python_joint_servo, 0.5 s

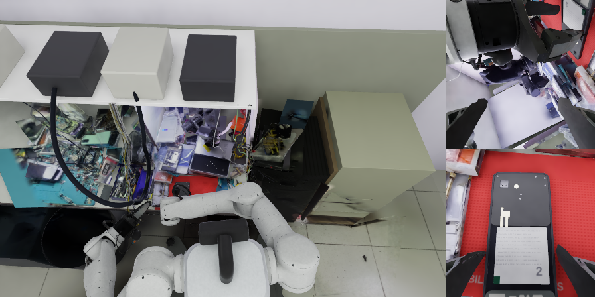R joints -28 -104 -12 -72 127 -8 -81, 376 186 23, 48 -3 -88, -5 -100 0, 82. L joints 129 -52 -114 -92 104 -35 59, 325 308 150, 72 -70 0, 33 34 -88, 82. Camera -96 8 1237, 53 -4 -85, -8 -100 -1
right.servo_j([-0.487, -1.812, -0.207, -1.249, 2.222, -0.132, -1.422])
right.gripper.move(0.082)
left.servo_j([2.245, -0.915, -1.994, -1.607, 1.807, -0.607, 1.034])
left.gripper.move(0.082)

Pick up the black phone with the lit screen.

right.servo_j([-0.459, -1.827, -0.265, -1.227, 2.278, -0.165, -1.379])
